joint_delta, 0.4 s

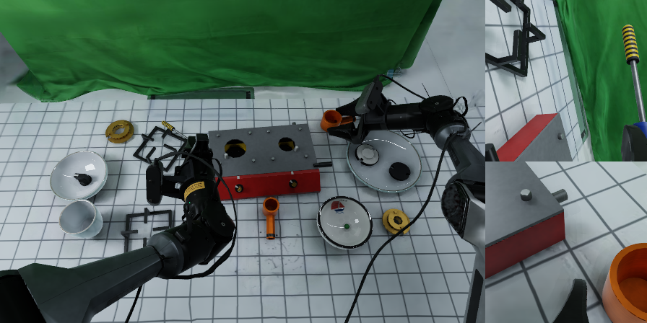R joints -10 151 -121 58 59 -101, 571 -217 33, 34 75 -57, 90 -43 -2, 65. L joints -46 107 -57 -81 -57 -26, 418 120 152, 92 22 -33, 38 -21 90, 14. Camera 89 18 676, 49 1 -87, 1 -100 0

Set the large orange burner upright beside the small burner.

R517517483506473505501 L500500500500500500486
